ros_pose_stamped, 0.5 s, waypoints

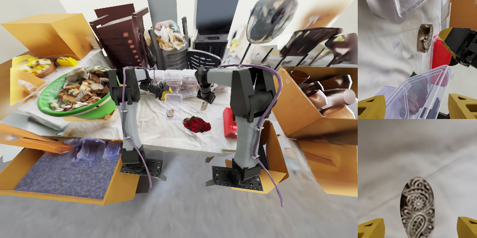R 447 -100 74, 33 -19 -92, -51 -86 0, 54. L 448 154 108, 6 -90 -42, 2 -42 91, 48. Camera -77 4 569, 57 11 -81, 12 -99 -5
right_pose: {position: {x: 0.4473, y: -0.0998, z: 0.0736}, orientation: {x: 0.946, y: -0.259, z: 0.189, w: 0.050}}
right_gripper: {position: 0.0543}
left_pose: {position: {x: 0.4479, y: 0.1539, z: 0.1080}, orientation: {x: 0.844, y: 0.025, z: 0.019, w: 0.536}}
left_gripper: {position: 0.0478}

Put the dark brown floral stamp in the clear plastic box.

right_pose: {position: {x: 0.4504, y: -0.0969, z: 0.0383}, orientation: {x: 0.950, y: -0.250, z: 0.181, w: 0.050}}
right_gripper: {position: 0.0557}
left_gripper: {position: 0.0485}
